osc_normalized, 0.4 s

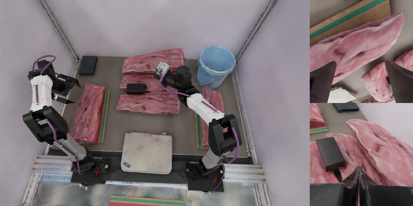R 440 -25 238, 53 83 -17, 83 -47 31, 0. L 356 425 159, 26 2 -96, 93 -28 25, 90. Camera -110 -48 968, 47 2 -88, 4 -100 0

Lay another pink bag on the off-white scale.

[-0.404, 0.563, -0.209, -0.276, -0.507, 0.355, 1.00, -0.264, 0.049, -0.321, -0.079, 0.251, 0.247, -0.99]
